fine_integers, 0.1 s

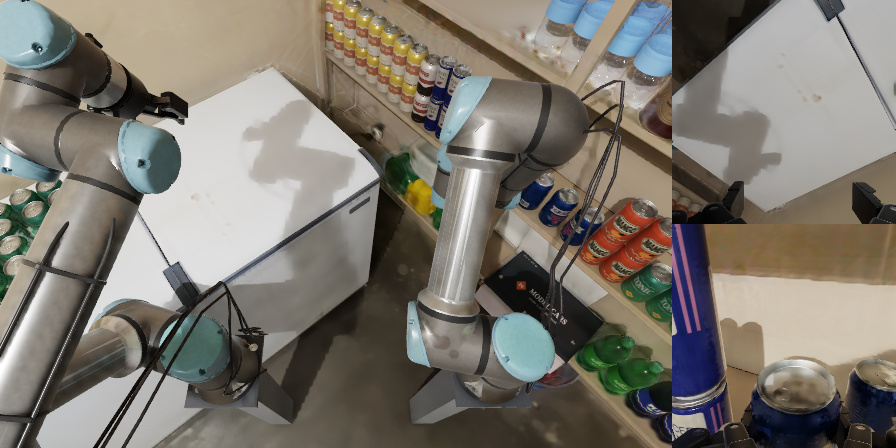R 707 -383 119, 79 -44 -42, -48 -88 0, 61. L 372 371 470, 50 2 -87, -1 100 1, 87. Camera -179 22 977, 52 2 -85, 0 -100 -2
70741,-38291,11856,23680,-6085,15071,6118,37152,37127,46954,-136,26234,212,8742

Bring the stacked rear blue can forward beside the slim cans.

70673,-37705,9573,23696,-6116,15046,2059,37152,37127,46956,-137,26234,211,8748
